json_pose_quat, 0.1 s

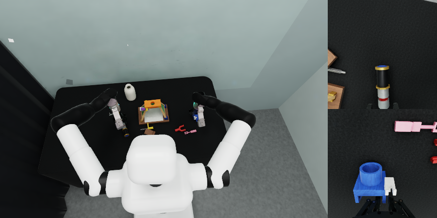R 510 -273 42, 16 3 -99, -17 99 1, 15. L 446 234 77, -17 -9 -98, -33 94 -3, 42. Camera -132 -21 1238, 50 -3 -87, -6 -100 0
{"right": {"position": [0.510, -0.273, 0.042], "rotation": [0.083, -0.083, 0.993, 0.010], "gripper": 0.015}, "left": {"position": [0.446, 0.234, 0.077], "rotation": [0.092, 0.165, -0.982, 0.030], "gripper": 0.042}}

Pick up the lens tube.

{"right": {"gripper": 0.014}, "left": {"position": [0.445, 0.234, 0.068], "rotation": [0.090, 0.163, -0.982, 0.025]}}
